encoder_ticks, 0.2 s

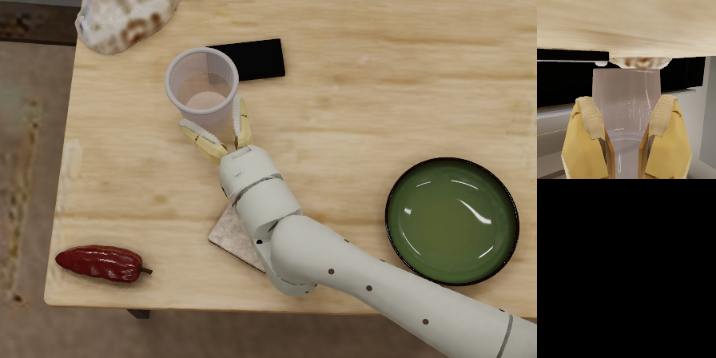R joints -31 94 90 98 9 -36 -99, 612 131 71, 85 48 -20, -49 87 0, 76. Camera 157 23 1089, 33 2 -94, 5 -100 0
1698,3121,3067,3163,2154,1638,922,76

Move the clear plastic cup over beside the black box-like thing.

1701,3145,3059,3147,2129,1653,926,36
